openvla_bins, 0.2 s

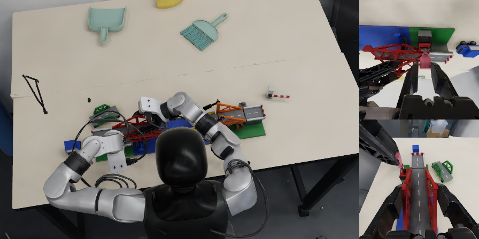R -136 16 1400, -85 37 38, -16 -86 49, 52. L -194 67 1362, -7 0 100, -99 16 -7, 22. Camera 1332, 0 -49 -87

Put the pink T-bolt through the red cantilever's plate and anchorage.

128 128 128 128 128 128 114 128 128 128 128 128 128 25
